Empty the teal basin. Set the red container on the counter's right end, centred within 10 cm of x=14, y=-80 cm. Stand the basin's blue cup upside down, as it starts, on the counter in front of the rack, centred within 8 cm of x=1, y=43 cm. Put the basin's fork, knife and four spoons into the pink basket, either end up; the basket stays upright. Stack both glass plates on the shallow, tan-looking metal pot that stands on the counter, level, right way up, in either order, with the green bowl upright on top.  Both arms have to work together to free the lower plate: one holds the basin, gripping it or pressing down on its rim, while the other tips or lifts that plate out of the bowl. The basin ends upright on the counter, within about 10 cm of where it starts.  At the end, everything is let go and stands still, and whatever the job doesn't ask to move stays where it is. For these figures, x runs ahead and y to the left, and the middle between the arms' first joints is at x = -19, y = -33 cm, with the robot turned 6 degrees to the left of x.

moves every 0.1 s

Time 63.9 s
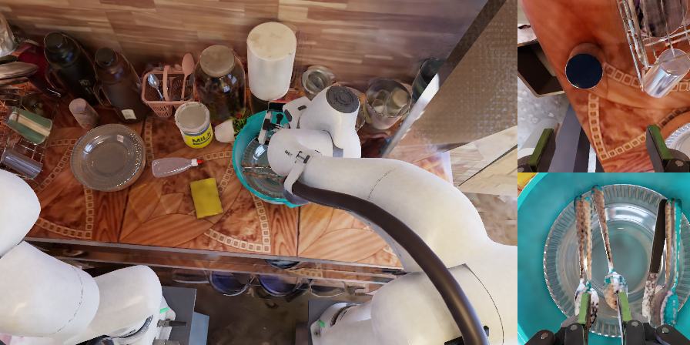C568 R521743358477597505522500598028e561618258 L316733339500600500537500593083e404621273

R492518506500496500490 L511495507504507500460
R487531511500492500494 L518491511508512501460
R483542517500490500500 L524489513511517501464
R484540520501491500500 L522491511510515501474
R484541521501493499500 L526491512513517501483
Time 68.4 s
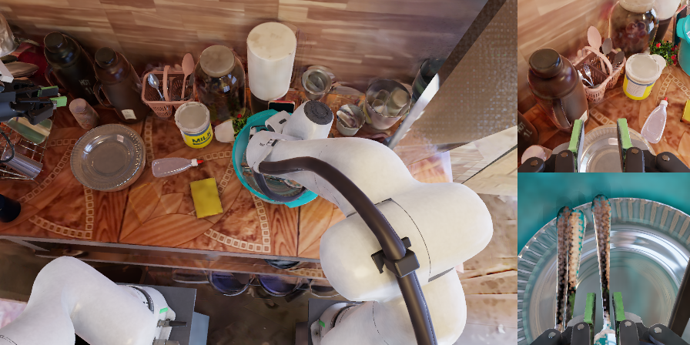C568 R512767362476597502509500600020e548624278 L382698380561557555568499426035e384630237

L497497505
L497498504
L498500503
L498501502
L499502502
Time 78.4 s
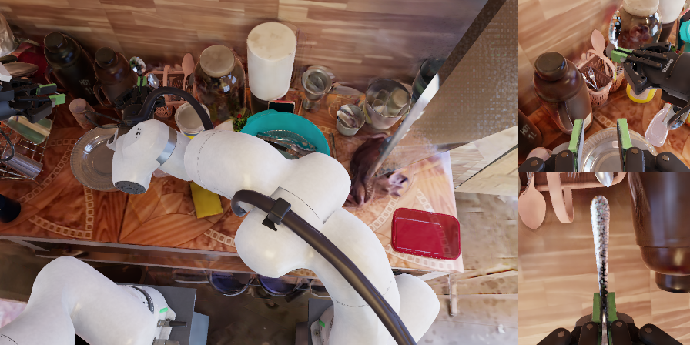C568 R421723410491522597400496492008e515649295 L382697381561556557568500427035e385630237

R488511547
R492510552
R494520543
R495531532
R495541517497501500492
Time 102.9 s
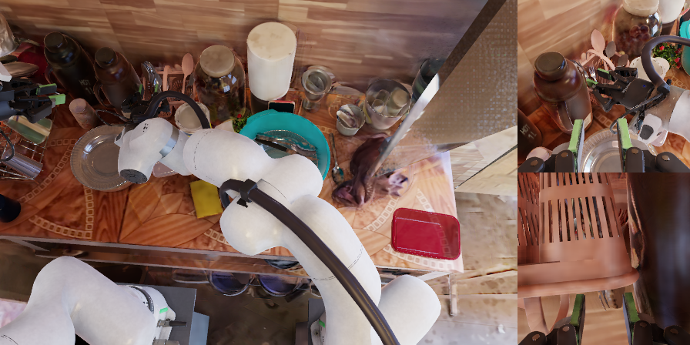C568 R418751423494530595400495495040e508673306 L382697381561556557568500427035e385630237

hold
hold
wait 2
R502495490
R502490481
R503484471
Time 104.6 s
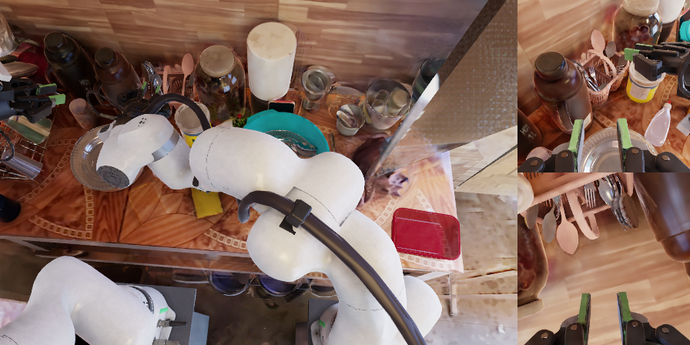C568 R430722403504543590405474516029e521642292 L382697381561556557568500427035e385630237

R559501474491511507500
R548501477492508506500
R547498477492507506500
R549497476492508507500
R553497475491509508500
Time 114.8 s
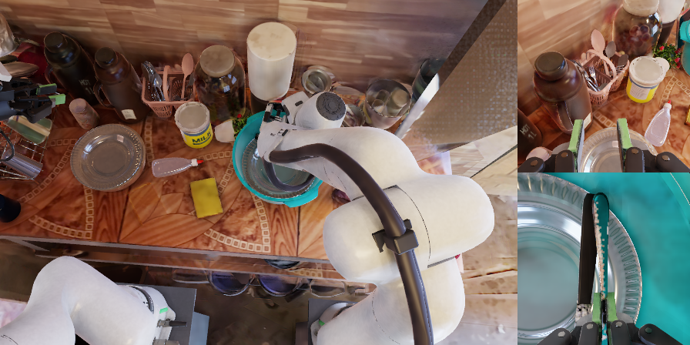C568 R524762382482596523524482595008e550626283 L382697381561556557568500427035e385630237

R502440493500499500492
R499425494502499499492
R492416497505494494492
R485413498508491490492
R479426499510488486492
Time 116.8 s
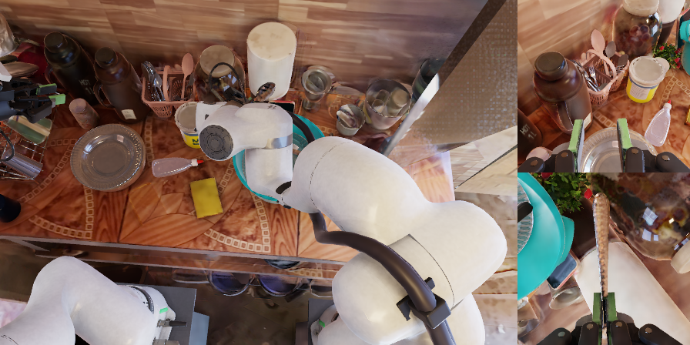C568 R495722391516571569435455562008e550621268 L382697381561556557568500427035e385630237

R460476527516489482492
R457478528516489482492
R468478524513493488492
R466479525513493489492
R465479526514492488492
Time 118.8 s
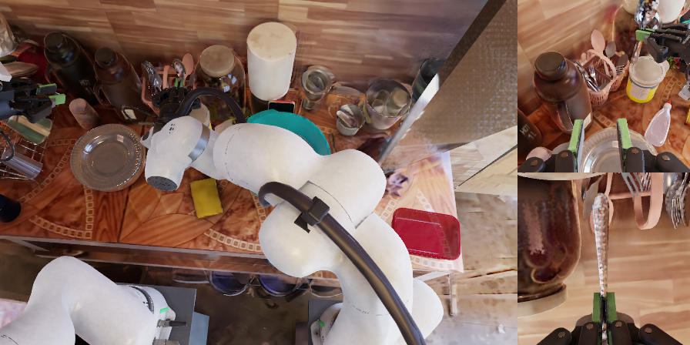C568 R446726411499527596400495500008e525640293 L382697381561556557568500427035e385630237

R487470513509499498492
R489470512509499498492
R489469512508499498492
R488469512509499498492
R488469512509499498492
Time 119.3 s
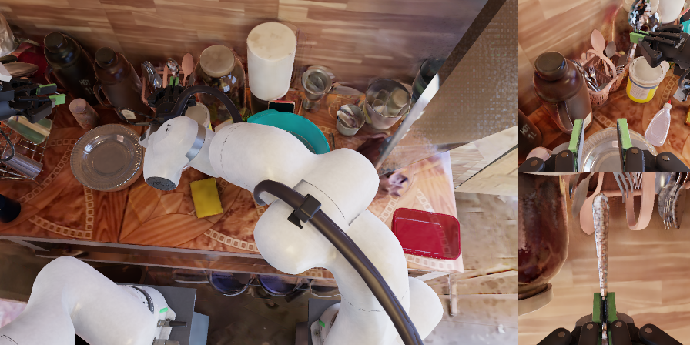C568 R443726412497524597400499497008e523642294 L382697381561556557568500427035e385630237

R489470511508499499492
R492470510507500500492
R495470509507501500492
R496469508507501501492
R496469507507501501492
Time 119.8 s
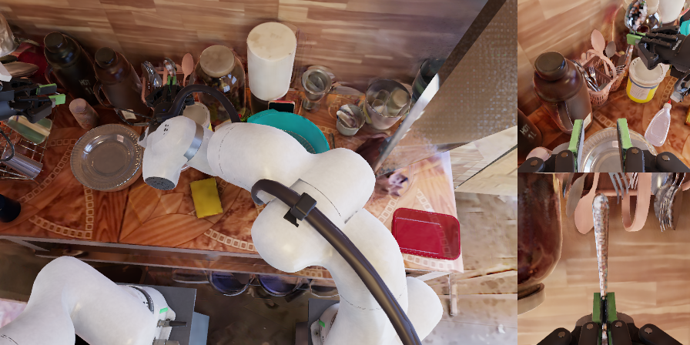C568 R441726413496523597400501495008e522643295 L382697381561556557568500427035e385630237

R497469507507501501492
R497473505505501501492
R499481502503501501492
R501488500
R503494498
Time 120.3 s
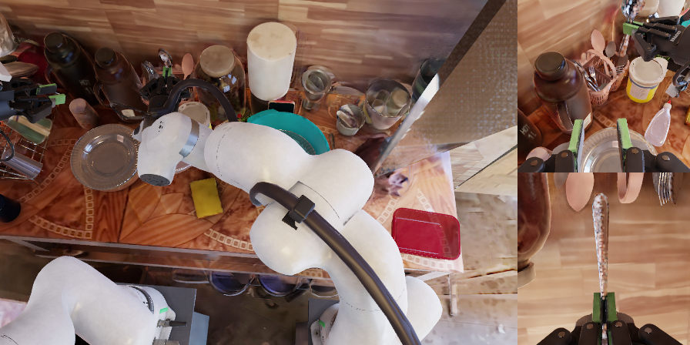C568 R439719415496517598400500496008e522643294 L382697381561556557568500427035e385630237

R504498498
R504501497
R503503497
R503503497
R502502497
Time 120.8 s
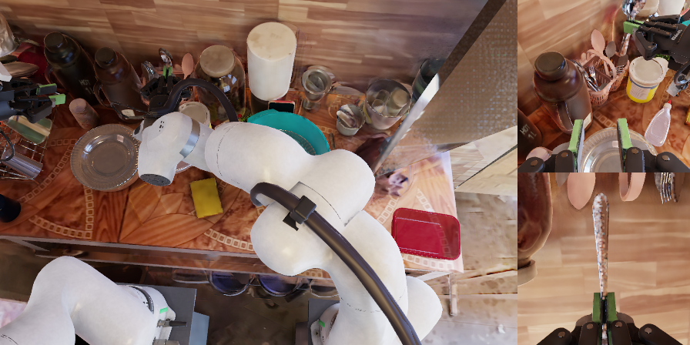C568 R440719415496517598400500496008e522642294 L382697381561556557568500427035e385630237

R502501498
hold
hold
hold
hold
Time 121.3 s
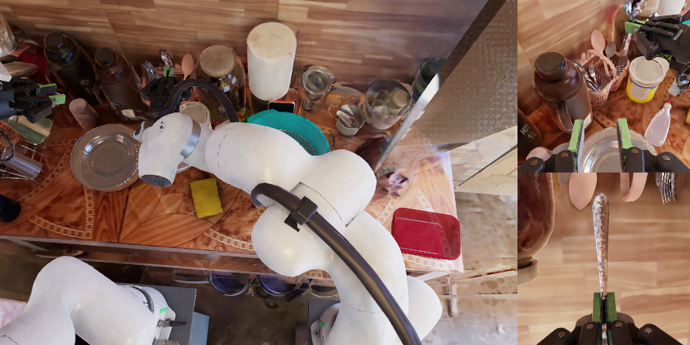C568 R440718415496517598400500496008e522642293 L382697381561556557568500427035e385630237

hold
hold
R489503497
R478506494498500501492
R465509490497500502492
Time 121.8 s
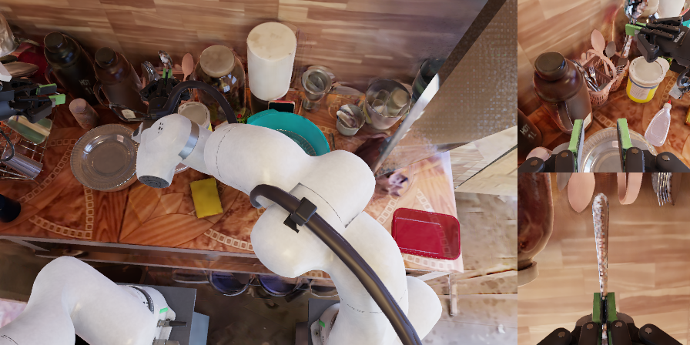C568 R438719413497519598400500497008e522642293 L382697381561556557568500427035e385630237

R454511489497500503492
R451513492498501503492
R452516502498501503492
R454518512498501503492
R466515529
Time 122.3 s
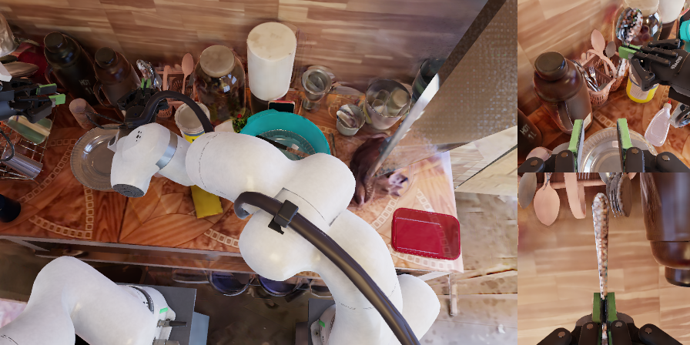C568 R424721407495523597400496496008e516647294 L382697381561556557568500427035e385630237

R476512543
R484511551
R487511554
R488522545
R488532535
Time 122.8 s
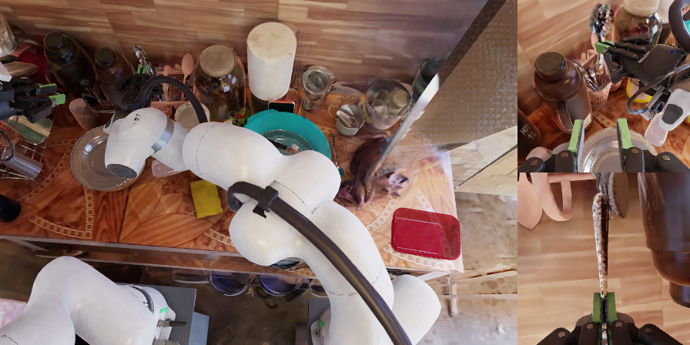C568 R421723420497522597400496498008e512657300 L382697381561556557568500427035e385630237

R488541520498499500492
R488546510
R489545504498499499492
R490543501498498500492
R491538502499499500492
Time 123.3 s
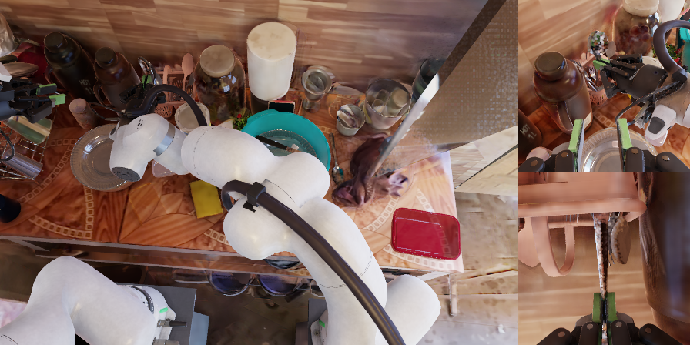C568 R420738421498527596400499498008e510665303 L382697381561556557568500427035e385630237

R492535504499499500492
R492532506
R493530508
R493522508
R493515508
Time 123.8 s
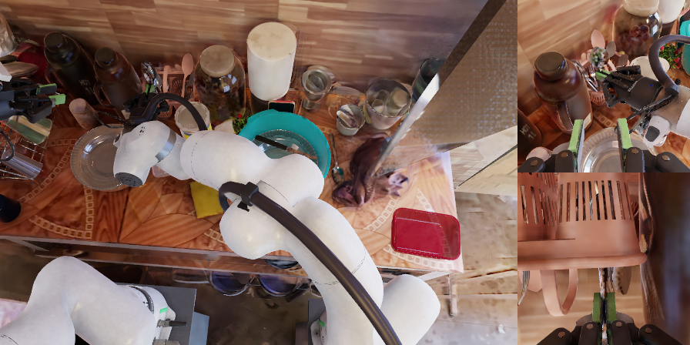C568 R420748420498529596400500498008e508669304 L382697381561556557568500427035e385630237

R492508508501499502532
R492505508502499502532
R493504508502499502530
R493506507501499502520
R494507506501499502510
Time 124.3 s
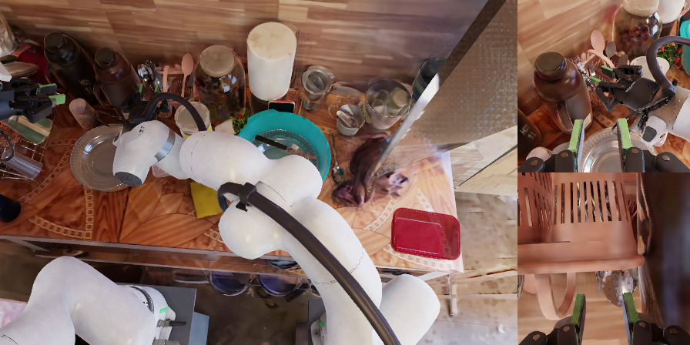C568 R419748421498528596400500499039e507671304 L382697381561556557568500427035e385630237

R495507504
R496504503
R498501502
hold
R500497500
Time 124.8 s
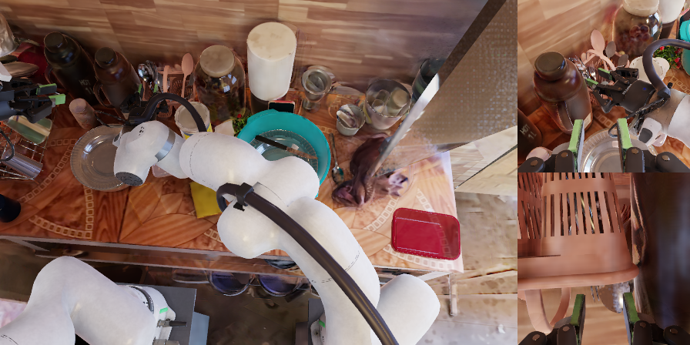C568 R418750422497528596400498498040e506674305 L382697381561556557568500427035e385630237

R501498499
R501499498
R502499498
R502499498
R502499498
R502499498
R502495489
R502490480
R502484470
R504479464
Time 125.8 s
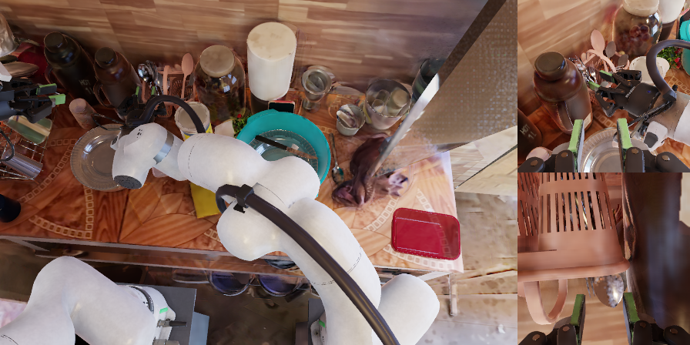C568 R416749419496528596400497496040e506672304 L382697381561556557568500427035e385630237

R510471462499504502490
R516466462497507503490
R524455461493512508494
R530447460491516511500
R542446460489518514500
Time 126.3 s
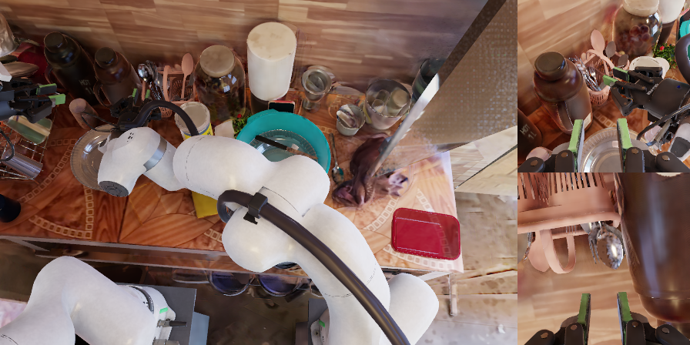C568 R418734407501533594401488505030e510657297 L382697381561556557568500427035e385630237

R552450459488519515500
R560466464488518513500
R565480469489516511500
R565491472490514509500
R550499477492510506500
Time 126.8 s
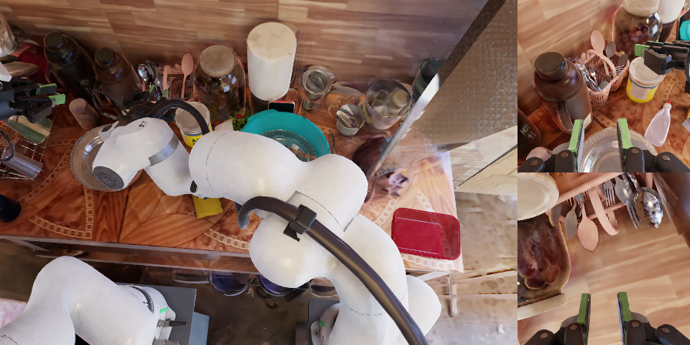C568 R436722400512545589407473526030e521640290 L382697381561556557568500427035e385630237

R546501477492509507500
R545501477492509508500
R550500476491510509500
R541498479493508507500
R543497479493508507500
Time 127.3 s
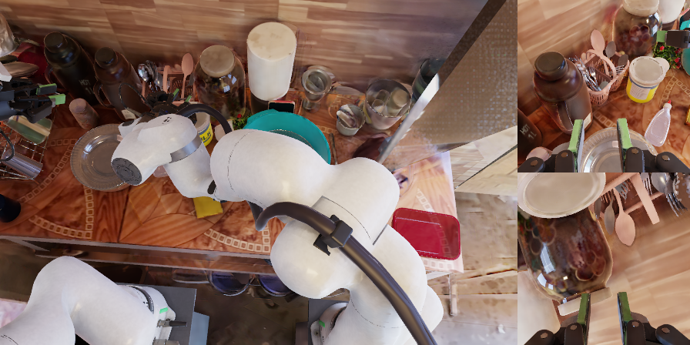C568 R451722396517553583413467538030e529633285 L382697381561556557568500427035e385630237

R544497478492509508500
R549498477491510509500
R540497480493507507500
R542496480493507508500
R544497478493508508500
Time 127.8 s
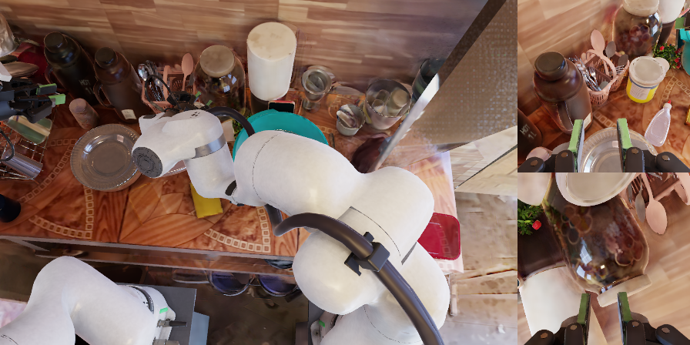C568 R466721393519561577421462549030e537627280 L382697381561556557568500427035e385630237

R549498477492510509500
R540497480493508507500
R541496480493508508500
R542497479493508508500
R547497478492509509500
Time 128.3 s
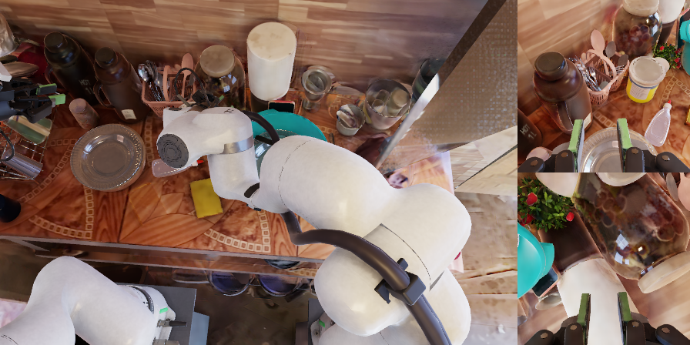C568 R481721389521568570433458561030e544623272 L382697381561556557568500427035e385630237

R539497481493507506500
R540498481493507507500
R541499480492508508500
R542501480491508509500
R546502479490510511500
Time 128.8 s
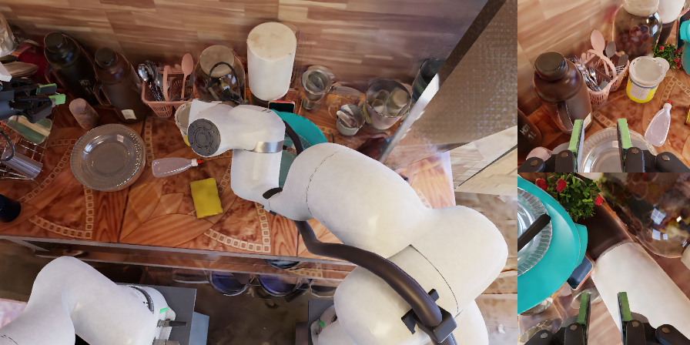C568 R496721386521576561447456572030e550620265 L382697381561556557568500427035e385630237

R547504479489512513500
R535503482491509510500
R530506483491509511500
R527510483490511513500
R524515484488513515500
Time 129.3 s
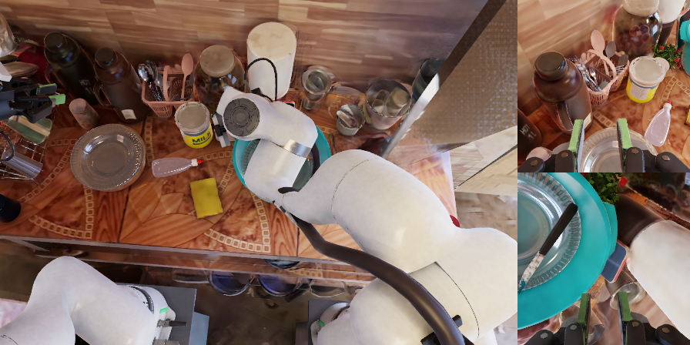C568 R509724382517586548468458585030e555619260 L382697381561556557568500427035e385630237

R522517486487514516500
R519519488487514516500
R516520489487514517500
R514521490488514517500
R513522491488514517500
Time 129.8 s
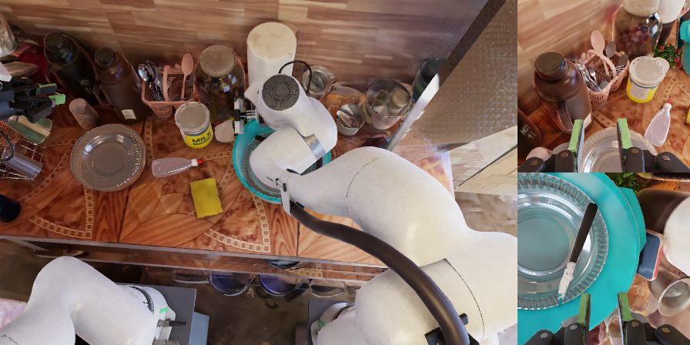C568 R518730379506595532497469595030e557619261 L382697381561556557568500427035e385630237

R512523492488514517500
R511524494488513517500
R511524494488513517500
R510523495489511515500
R507519495490508512500
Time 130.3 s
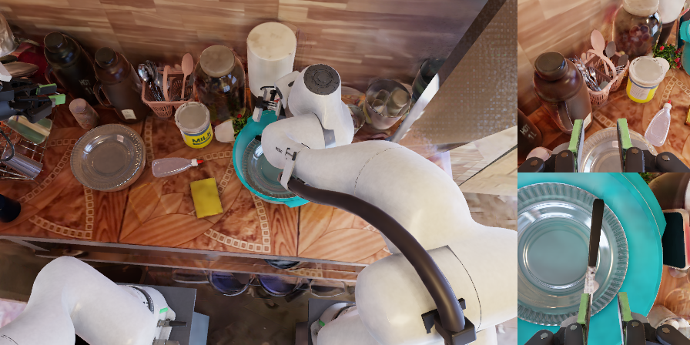C568 R523736377492598520521482596030e558619263 L382697381561556557568500427035e385630237

R504517495491506510500
R501514494492505509500
R500512494493504508500
R500511495493503508500
R499508495494501506500
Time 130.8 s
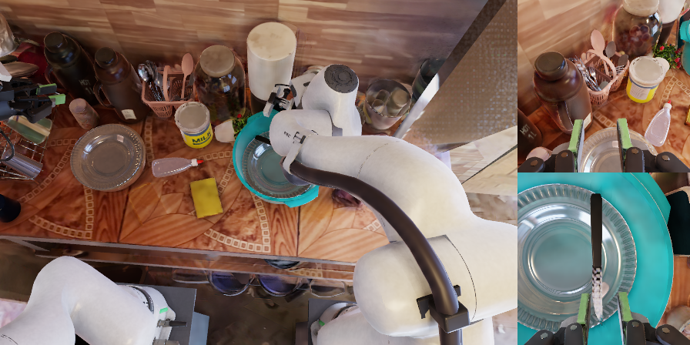C568 R527741376484598514534492594030e558619266 L382697381561556557568500427035e385630237

R499508495494500506500
R498508495494501507500
R497507496494499506500
R496506497495498504500
R495504498496497503500
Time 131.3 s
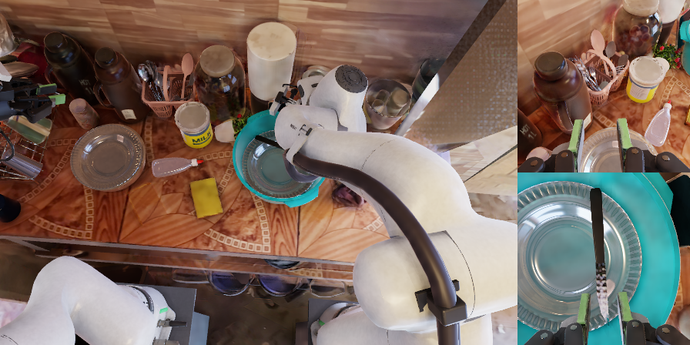C568 R529743375480597512539497592030e558620267 L382697381561556557568500427035e385630237

R493502499497496503500
R493502499497496502500
R493502499497496502500
R494501500498497502500
R496501501499498501500
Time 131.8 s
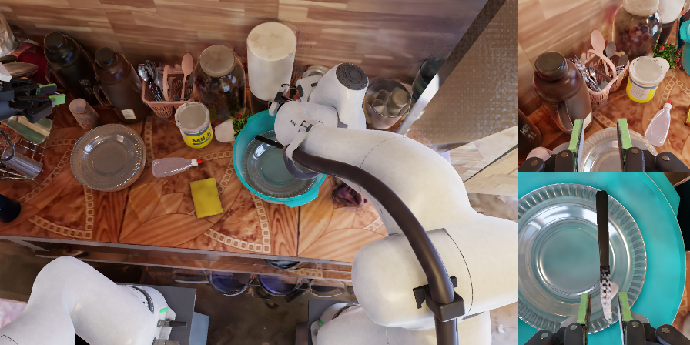C568 R527743375478597509537500593030e557620268 L382697381561556557568500427035e385630237

R497501501
hold
hold
hold
hold
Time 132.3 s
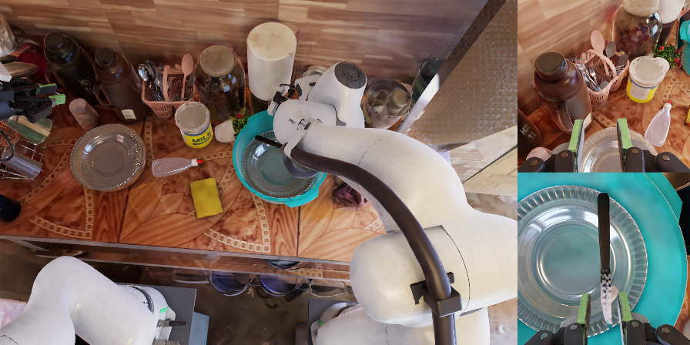C568 R527743375478597509536500593030e557620269 L382697381561556557568500427035e385630237

hold
R499508501500500500506
R497517503500500500506
R494531507
R492539511
R494535512
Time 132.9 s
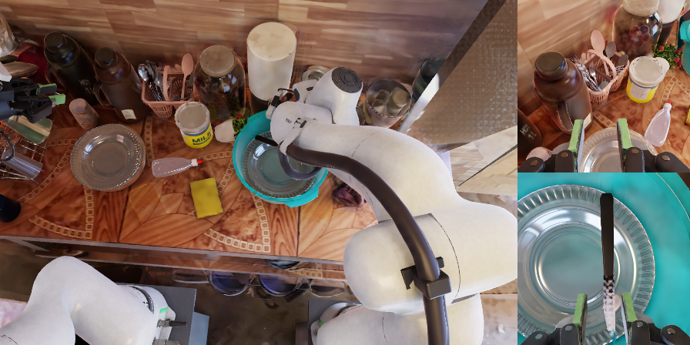C568 R525750375477597507536502593036e555621274 L382697381561556557568500427035e385630237

R494534513
R495528512
R496521511
R496518509
R496516508
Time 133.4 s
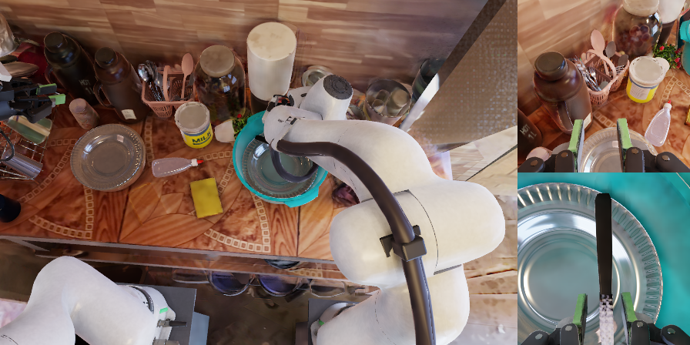C568 R523760377477597506536502593036e552625282 L382697381561556557568500427035e385630237

R497514507
R498513507
R499509507
R499509505
R500508503
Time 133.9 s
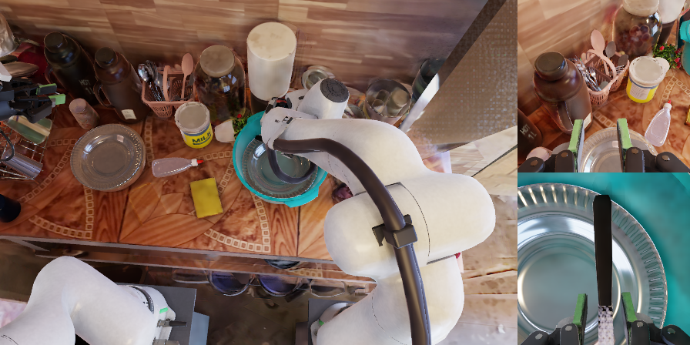C568 R522763378477597506536503593036e551626284 L382697381561556557568500427035e385630237

R500509501
R501509500
R501507501
R502504501
R502502501
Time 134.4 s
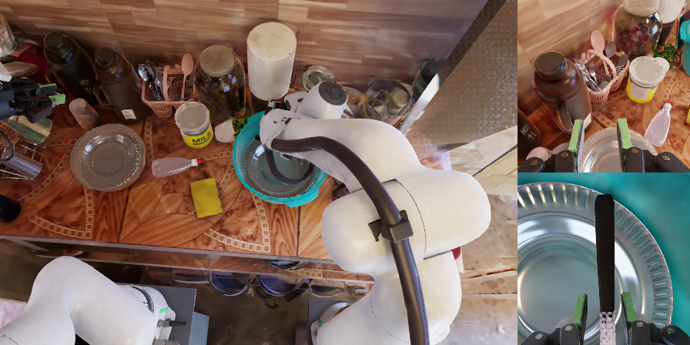C568 R521766377477597506536503593036e550627286 L382697381561556557568500427035e385630237

R502501501
R502501501
R502501500
R501502498
R501501498
